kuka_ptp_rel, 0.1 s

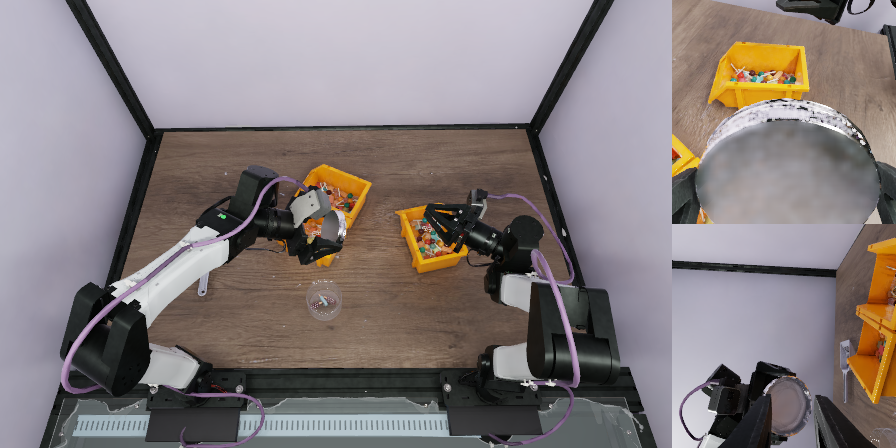R joints -7 79 20 64 -64 90, 311 -186 219, 55 84 2, 6 -1 -100, 21. L joints -30 81 57 -17 43 23, 271 22 220, 15 -86 -48, -97 -23 11, 86. Camera -167 4 965, 52 1 -86, -1 -100 -1

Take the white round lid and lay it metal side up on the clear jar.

R: PTP_REL {A1 -0.07, A2 -0.05, A3 0.16, A4 -0.24, A5 -0.12, A6 -0.03}
R: GRIP(22.0)
L: PTP_REL {A1 -4.36, A2 2.77, A3 4.21, A4 -12.06, A5 -7.75, A6 -4.91}
L: GRIP(69.7)
